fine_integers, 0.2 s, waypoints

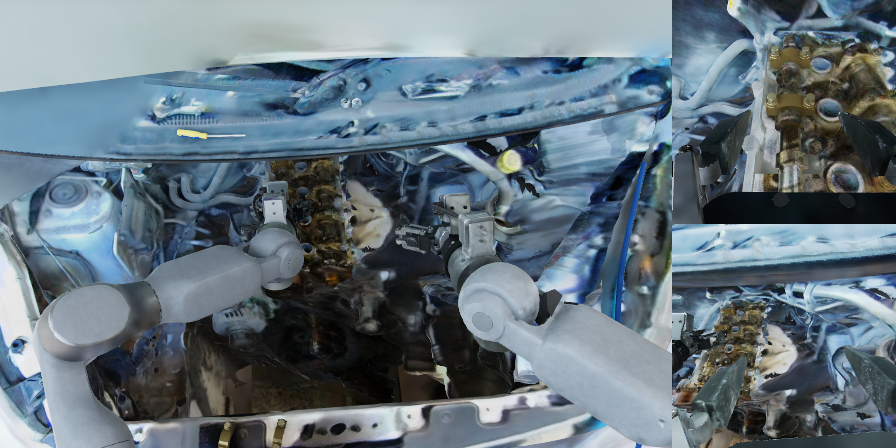R 546 -219 1116, 81 12 -58, 14 -99 -1, 88. L 750 47 878, 81 0 -59, 0 -100 0, 78. Camera 49 -42 1960, 50 -2 -87, -7 -100 -1
54609,-21898,111599,-27207,-1835,-14049,8820,75039,4713,87794,27967,45,14266,7772

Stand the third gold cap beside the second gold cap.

54609,-21898,111599,-27207,-1835,-14048,8820,75368,4689,87946,27901,-73,14295,7754
